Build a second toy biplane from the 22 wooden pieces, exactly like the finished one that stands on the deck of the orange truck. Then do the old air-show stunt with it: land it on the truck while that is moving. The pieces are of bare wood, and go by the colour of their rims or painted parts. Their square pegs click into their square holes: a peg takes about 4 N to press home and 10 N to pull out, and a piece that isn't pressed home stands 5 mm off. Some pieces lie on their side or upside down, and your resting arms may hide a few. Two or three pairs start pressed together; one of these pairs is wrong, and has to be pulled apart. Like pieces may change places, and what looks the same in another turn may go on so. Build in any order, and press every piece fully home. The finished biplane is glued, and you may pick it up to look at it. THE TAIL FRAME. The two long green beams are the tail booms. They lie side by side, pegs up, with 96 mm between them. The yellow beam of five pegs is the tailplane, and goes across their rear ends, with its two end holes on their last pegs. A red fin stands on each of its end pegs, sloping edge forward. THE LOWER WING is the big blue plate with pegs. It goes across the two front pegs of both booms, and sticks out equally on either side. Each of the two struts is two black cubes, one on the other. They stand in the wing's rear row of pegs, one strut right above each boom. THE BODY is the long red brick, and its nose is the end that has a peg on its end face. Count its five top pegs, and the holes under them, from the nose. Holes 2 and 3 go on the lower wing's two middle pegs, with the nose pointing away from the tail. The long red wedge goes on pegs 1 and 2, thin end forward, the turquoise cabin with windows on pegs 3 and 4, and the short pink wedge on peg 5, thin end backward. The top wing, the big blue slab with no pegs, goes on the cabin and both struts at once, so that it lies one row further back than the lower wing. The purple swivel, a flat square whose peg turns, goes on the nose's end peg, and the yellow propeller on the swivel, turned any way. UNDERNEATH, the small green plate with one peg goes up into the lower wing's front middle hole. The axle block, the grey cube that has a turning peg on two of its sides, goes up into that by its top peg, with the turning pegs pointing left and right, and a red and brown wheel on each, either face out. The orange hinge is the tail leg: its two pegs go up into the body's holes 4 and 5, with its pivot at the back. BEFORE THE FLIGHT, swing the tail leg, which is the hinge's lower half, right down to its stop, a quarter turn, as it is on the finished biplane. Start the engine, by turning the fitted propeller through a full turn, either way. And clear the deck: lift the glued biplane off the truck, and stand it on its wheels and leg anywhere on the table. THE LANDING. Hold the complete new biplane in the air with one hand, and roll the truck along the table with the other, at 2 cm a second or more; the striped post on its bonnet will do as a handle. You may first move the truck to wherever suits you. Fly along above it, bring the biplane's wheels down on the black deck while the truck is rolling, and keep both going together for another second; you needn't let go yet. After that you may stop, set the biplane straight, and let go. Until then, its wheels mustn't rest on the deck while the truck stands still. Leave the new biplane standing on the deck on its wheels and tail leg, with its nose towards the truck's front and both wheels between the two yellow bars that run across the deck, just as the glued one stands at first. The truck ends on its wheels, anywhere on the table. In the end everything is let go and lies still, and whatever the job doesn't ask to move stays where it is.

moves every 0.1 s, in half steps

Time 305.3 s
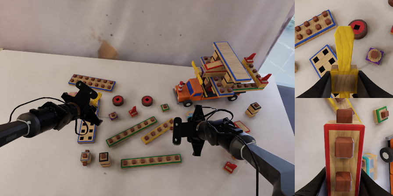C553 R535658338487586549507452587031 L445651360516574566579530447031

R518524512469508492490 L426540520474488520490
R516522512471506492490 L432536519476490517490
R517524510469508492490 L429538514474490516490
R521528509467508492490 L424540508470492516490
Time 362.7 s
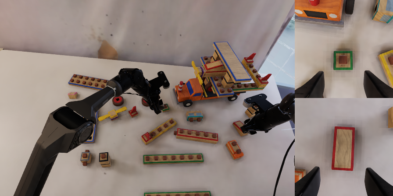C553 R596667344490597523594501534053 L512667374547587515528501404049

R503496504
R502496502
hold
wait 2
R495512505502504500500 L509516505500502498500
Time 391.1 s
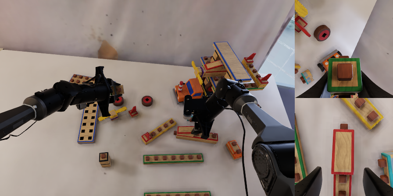C553 R541660342474597502515502599048 L472634367553561559485438577031

L501550552460484475490
L497556551458484475490
L492560547458484475490
L488562544459484477490
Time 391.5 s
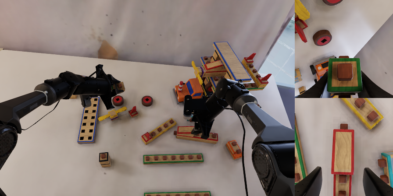C553 R541660342474597502515502599048 L472641375555565553471456585031

L486564542459484479490
L483566541459482479490
L481568537459482479490
L487550522470488486490
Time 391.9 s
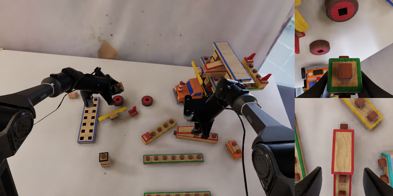C553 R541660342474597502515502599048 L469651383558568545458478588031

L488548514474490487490
L489544512479492491490
L489542512479492491490
L491534507483494492490
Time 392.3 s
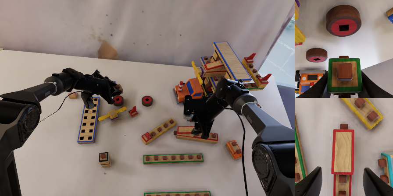C553 R541660342474597502515502599048 L467658386560570540452492587031

L494528503487496496490
L496526501492498497490
L498526500494498497490
L498526498
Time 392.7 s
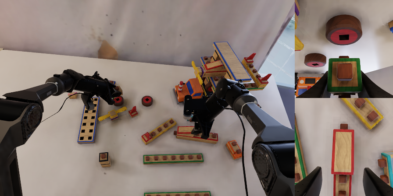C553 R541660342474597502515502599048 L466661387560571538450495587031

L498526500
L498526500
L496526501
L496520499
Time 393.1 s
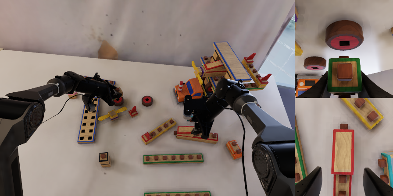C553 R541660342474597502515502599048 L466664387561570537450497587031

L496514499
L496512499
L496512499
L496512499
L498510498
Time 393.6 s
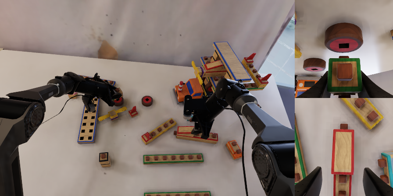C553 R541660342474597502515502599048 L466665387561570537450497587031

L498508498
L500504498
hold
hold
